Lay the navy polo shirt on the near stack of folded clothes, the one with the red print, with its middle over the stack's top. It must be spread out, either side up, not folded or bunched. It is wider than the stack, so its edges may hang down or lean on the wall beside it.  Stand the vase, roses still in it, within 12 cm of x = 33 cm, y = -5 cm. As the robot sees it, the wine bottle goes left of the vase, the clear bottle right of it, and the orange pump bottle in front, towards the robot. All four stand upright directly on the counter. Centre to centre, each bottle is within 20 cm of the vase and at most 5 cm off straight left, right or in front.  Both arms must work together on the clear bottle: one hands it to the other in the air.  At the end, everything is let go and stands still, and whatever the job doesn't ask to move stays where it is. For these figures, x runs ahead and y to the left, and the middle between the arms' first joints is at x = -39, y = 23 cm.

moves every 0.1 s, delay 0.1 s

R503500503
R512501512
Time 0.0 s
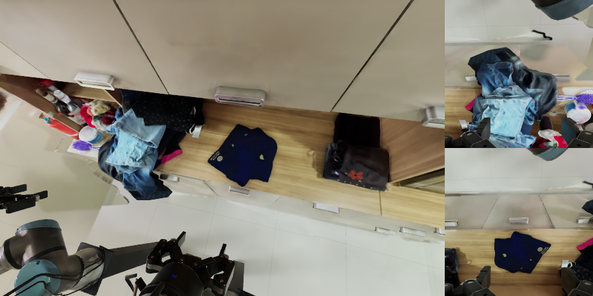C566 R477613246512588546403501525087 L333637280515586548403503525087

R525503525499501501500
R541507542
R556514560497502502500
R570524576497503502500
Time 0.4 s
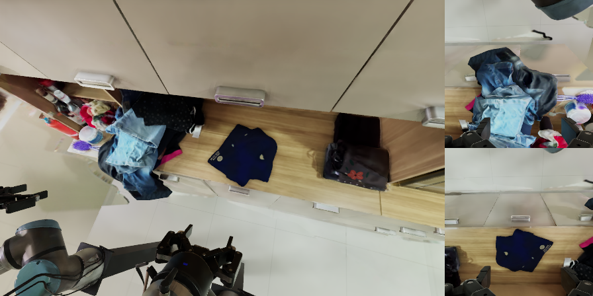C566 R485614255512589545403500526087 L333637280515586548403503525087

R580537591496503502500
R564533574497503501500
R567547581496503501500
R568562587496503501500
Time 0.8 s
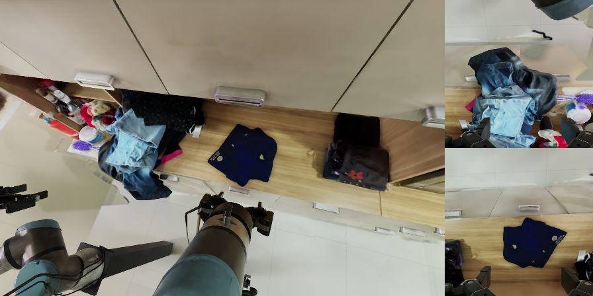C566 R502622274512590542404500528087 L333637280515586548403503525087

R554553569497503501500
R557570577497503502500
R556587581496504502500
R544573565497503501500
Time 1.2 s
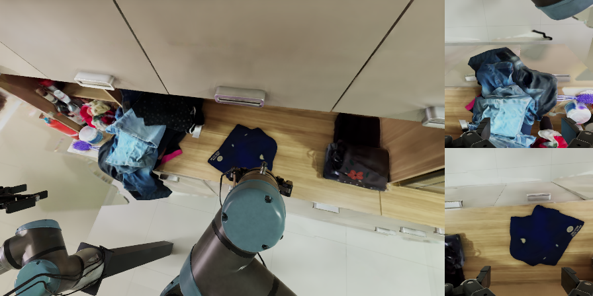C566 R516638293512591539405499531087 L333637280515586548403503525087

R543590568496503501500
R539602567496503501500
R529584552497502501500
R527595551497503501500
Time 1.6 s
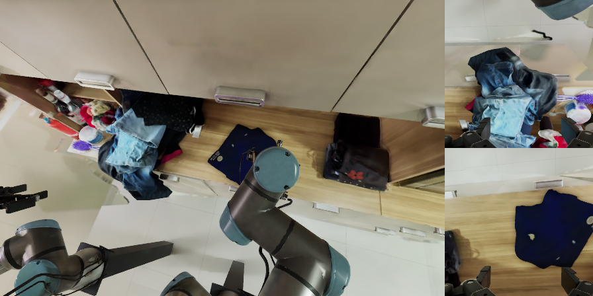C566 R525657307512593536405499533087 L333637280515586548403503525087

R522601547497503501500
R519607544497503501500
R514605538497503501500
R509592529498502500500
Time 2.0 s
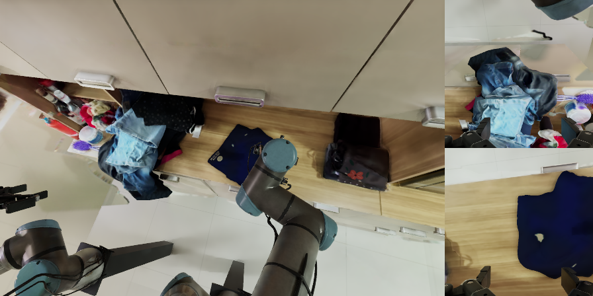C566 R530683320512594533406499535087 L333637280515586548403503525087

R505570520
R502546512
R501527507
R500514503
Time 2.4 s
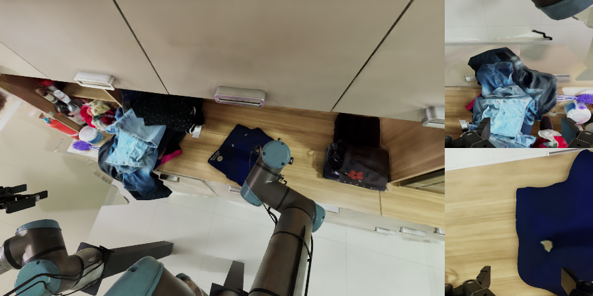C566 R531697323512594532407500536087 L333637280515586548403503525087

R500507502
R500504501
R500502500
hold
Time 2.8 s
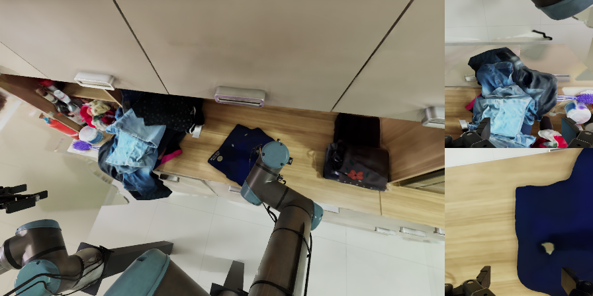C566 R531698324512594532407500536087 L333637280515586548403503525087

hold
hold
hold
R500506501499500500481
R501512501499500500481
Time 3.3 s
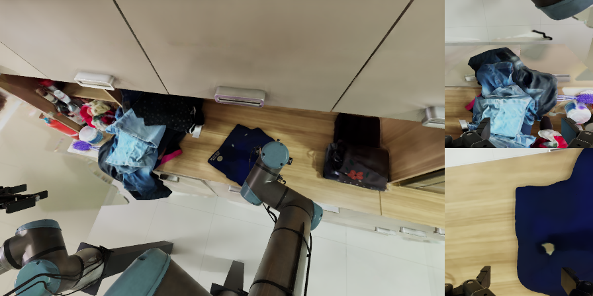C566 R531699324512594532407500536087 L333637280515586548403503525087

R501517502499500500481
R502518503
R502520503500500500472
R501521502500500500484
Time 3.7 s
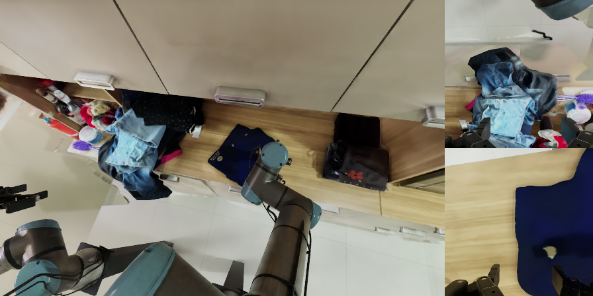C566 R532703324512594531407500536068 L333637280515586548403503525087

R501523501500500500484
R501524501500500500484
R501524501500500500490
R501522501
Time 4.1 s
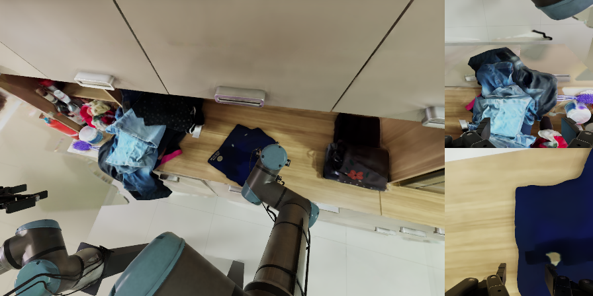C566 R532708324512594531407500536052 L333637280515586548403503525087

R501521501
R501520501
R501515501
R500511500500500500460
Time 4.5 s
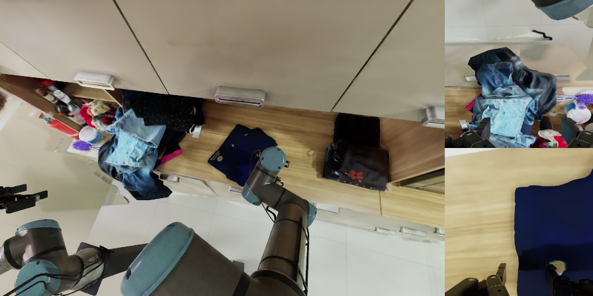C566 R532713325512594531407500536052 L333637280515586548403503525087

R500506500500500500460
R500503500500500500460
hold
R500501500500500500460
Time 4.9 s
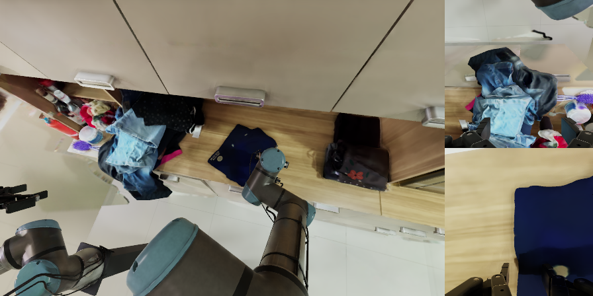C566 R532714325513594532407500536023 L333637280515586548403503525087

R500500500500500500469
R500501500500500501483
R500500500500500501488
R500500500500500500490
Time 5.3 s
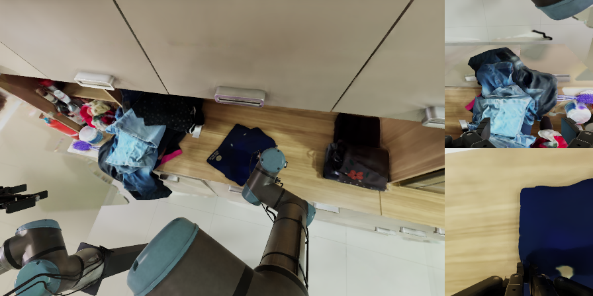C566 R532714325512594532407500536009 L333637280515586548403503525087

R500500500500500500490
R501500500500500500490
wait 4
R500493500
R500487500
R500482500
R500480501
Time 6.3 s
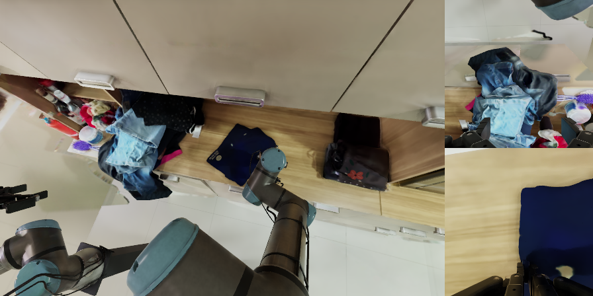C566 R532713324512594531407500536009 L333637280515586548403503525087

R500479501
R500477501
R500476501
R500478500
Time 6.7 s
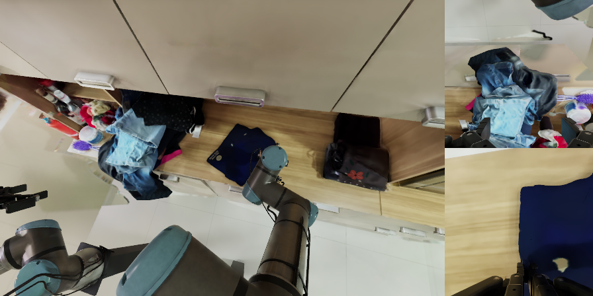C566 R532708324512594531407500536009 L333637280515586548403503525087

R500483500
R500489500
R500493500
R500496501
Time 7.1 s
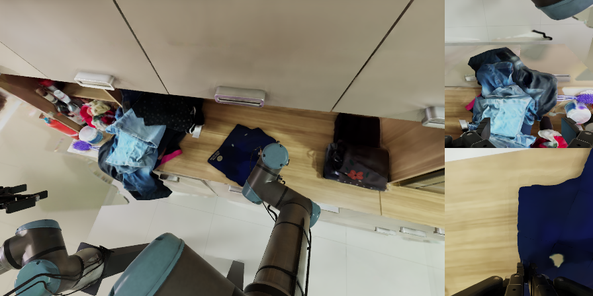C566 R532705324512594531407500536009 L333637280515586548403503525087

R500497501
R500497501
R500498501
R499498500
hold
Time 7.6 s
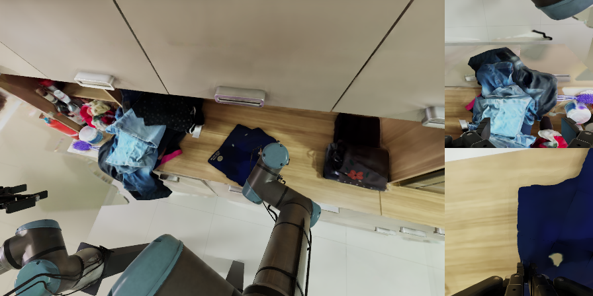C566 R532704325512594531407500536009 L333637280515586548403503525087

hold
R510497502501499499491
R540490507502498496491
R584477511503495491491
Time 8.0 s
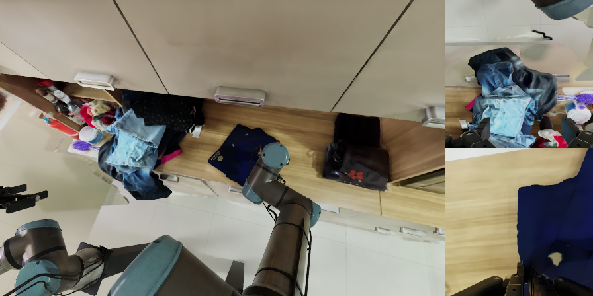C566 R533703325512594532407500536009 L333637280515586548403503525087

R636462512504493484491
R620467508504494486491
R652457499503492482491
R616468495502494486491
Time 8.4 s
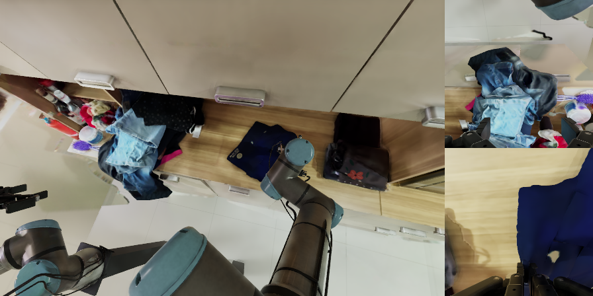C566 R561695328521591536405510531009 L333637280515586548403503525087

R646458483501493482491
R612468484500495486491
R638459470499494482491
R605469474499496486491
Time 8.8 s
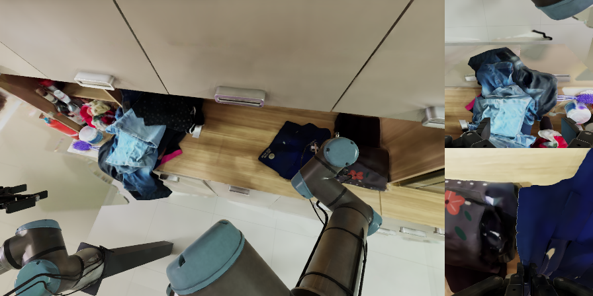C566 R592686326531587539406522526009 L333637280515586548403503525087

R622463462497495484491
R621462456496496484491
R596470463497497487491
R578476466497497489491
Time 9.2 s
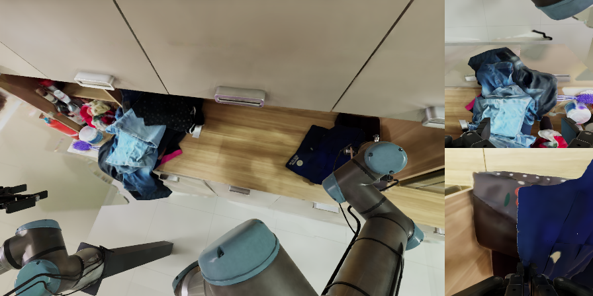C566 R620677317541583538409535522009 L333637280515586548403503525087

R550485477498498493491
R530492486499499496491
R516497492
R508500496
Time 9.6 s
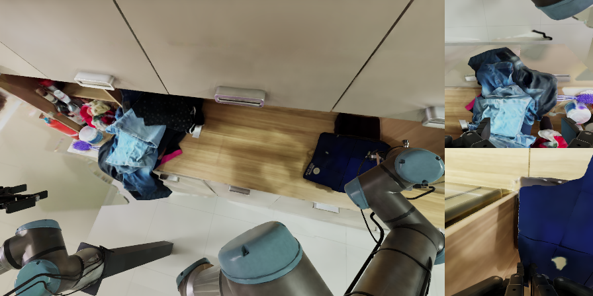C566 R631673312545581538411540520009 L333637280515586548403503525087

R505501498
R503501499
R502502499
hold
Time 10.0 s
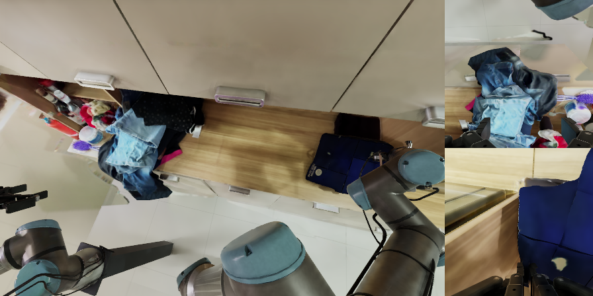C566 R632673312545581538411541520009 L333637280515586548403503525087

hold
hold
hold
R504503499497501498491
R510506497495502495491
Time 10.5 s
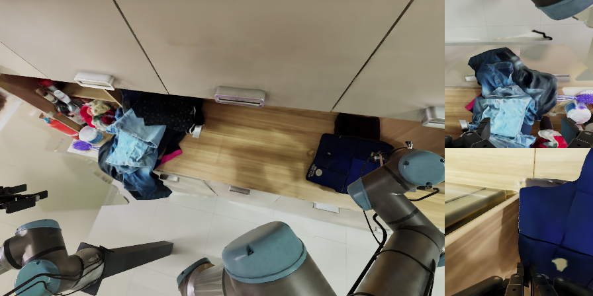C566 R633673312545581538411541520009 L333637280515586548403503525087

R511506497494502494491
R513508497494502493491
R515510497493502492491
R516512496493503491491
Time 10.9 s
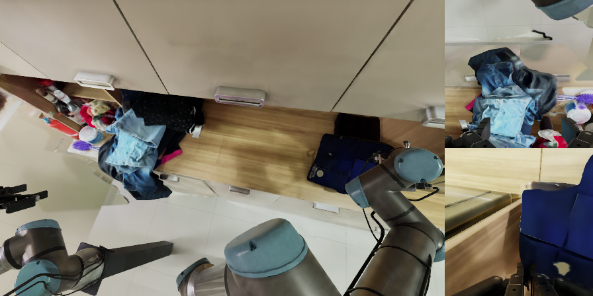C566 R635675311550580533413546520009 L333637280515586548403503525087

R518513496492503491491
R516512496493503491491
R512515497494502494491
R508517499496501496491
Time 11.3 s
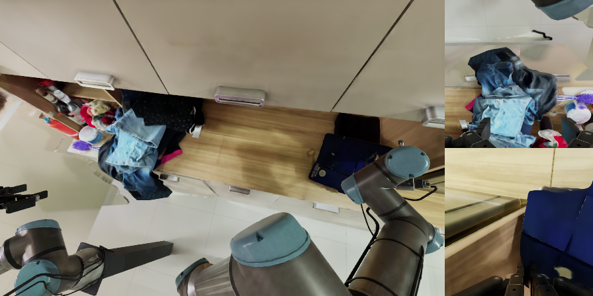C566 R639678310557578527418553519009 L333637280515586548403503525087

R505520500497501497491
R503521500
R501516500499500499514
R500512500500500499512
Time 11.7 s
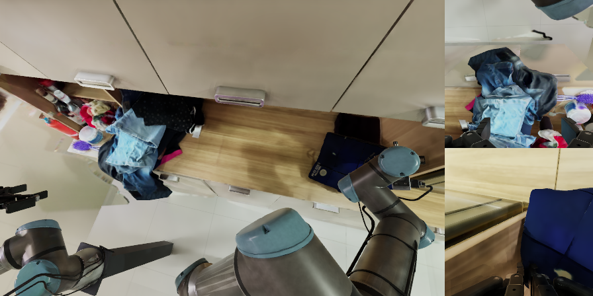C566 R641683310559577525419556518009 L333637280515586548403503525087

R499507500500500500512
R499504500500500500512
R499502500500500500511
R499502500
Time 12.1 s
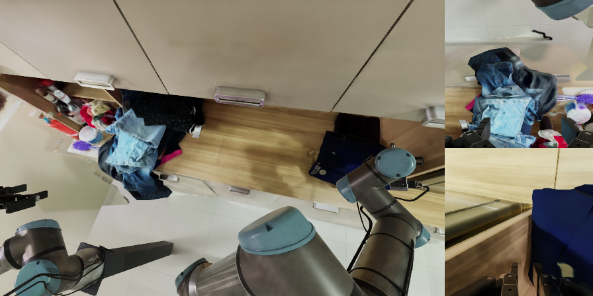C566 R641684310559577525419556518021 L333637280515586548403503525087

hold
hold
hold
hold
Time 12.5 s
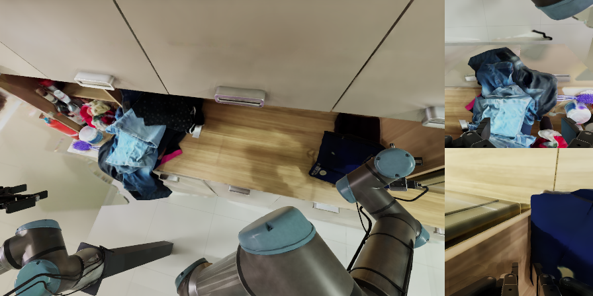C566 R640685310559577525419556518021 L333637280515586548403503525087

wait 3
R497494499
R494489498
R492487497
R490482496
R489480496
R489479495
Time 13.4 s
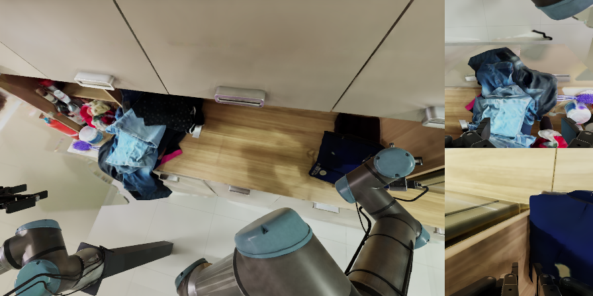C566 R638681309559577525419556518021 L333637280515586548403503525087

R488478495
R488477495
R490481496
R489481496500500500532
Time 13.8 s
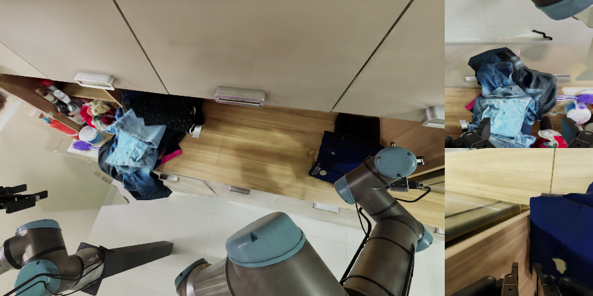C566 R636677308559577525419556518021 L333637280515586548403503525087

R489481496500500500532
R488480495500500500532
R487479495500500500532
R487480495500500500525
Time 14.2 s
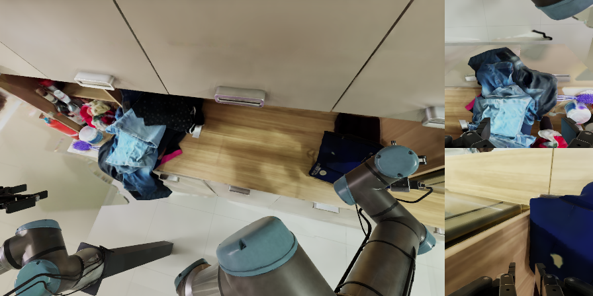C566 R633673307559577525419556518043 L333637280515586548403503525087

R486480494500500500540
R485480494500500500534
R487483495500500500534
R491487496500500500534
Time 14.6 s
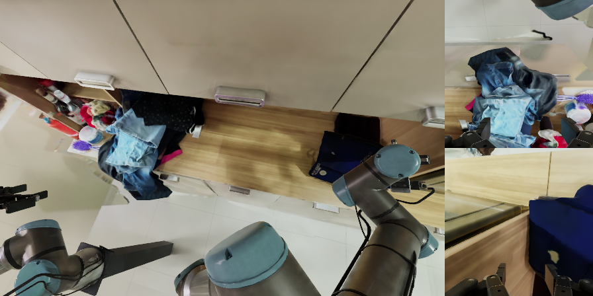C566 R630669306559577525419556518060 L333637280515586548403503525087

R494491498500500500527
R497495499500500500513
R498496499
R499497499
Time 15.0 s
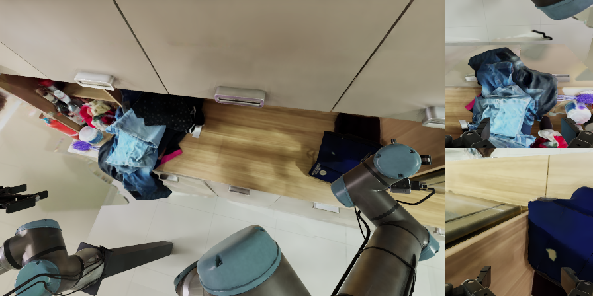C566 R629667305558577525419556518087 L333637280515586548403503525087

R500498499
hold
hold
hold
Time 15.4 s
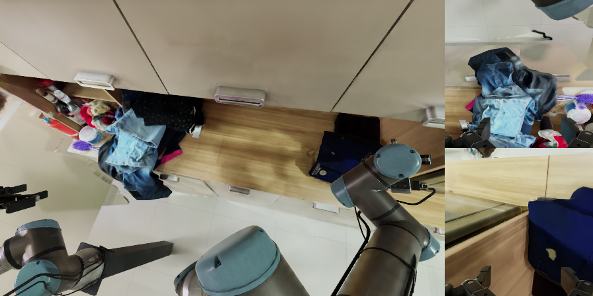C566 R628667305559577525419556518087 L333637280515586548403503525087

hold
R497498499501501500500
R489492496505502500500
R476483492511503500500
R459472486519505500500
R441463480526506501500
R422456474532507502500
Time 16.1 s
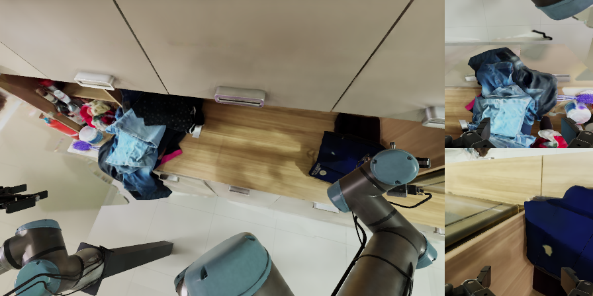C566 R620661302559573533420552529087 L333637280515586548403503525087

R404452469537508503500
R388452465541507504500
R410464472532505504500
R401468471533504504500
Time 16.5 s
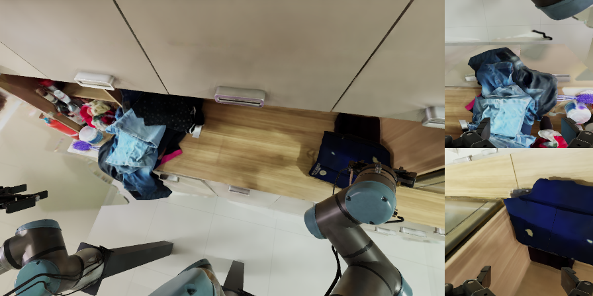C566 R597650294560562550421538547087 L333637280515586548403503525087

R393473470533502505500
R380477468535501506500
R403483474528500505500
R400488475527499505500
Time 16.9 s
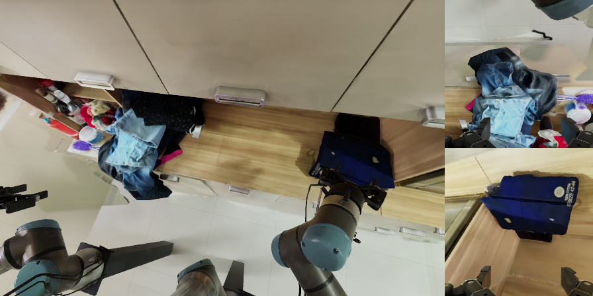C566 R574644287558551563420522556087 L333637280515586548403503525087

R402494476525499505500
R403497478524498505500
R412500480521498505500
R431502485516498504500
